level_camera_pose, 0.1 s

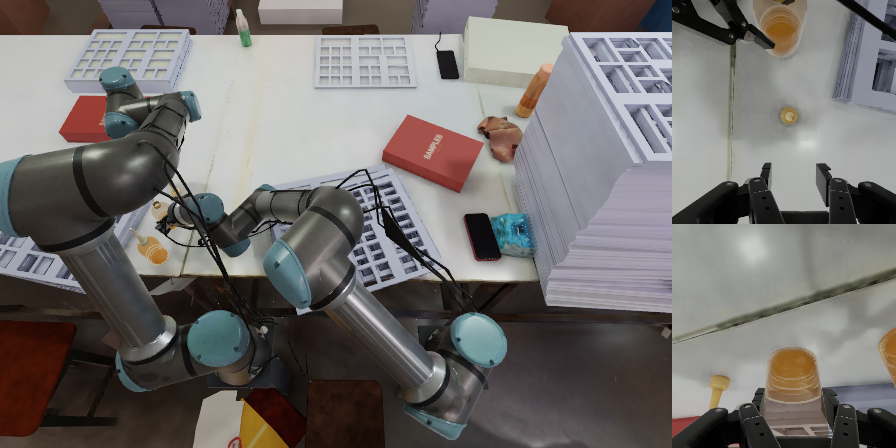R -536 929 576, -69 64 32, -42 0 -91, 59. L -555 878 756, 0 100 0, -100 0 1, 48. Camera 984, -1 86 51, 100 1 0
R366732394431564532458500409059 L361719439500600500400500501048

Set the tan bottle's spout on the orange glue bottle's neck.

R366732394431564532458500409020 L362720440500600500400500501048
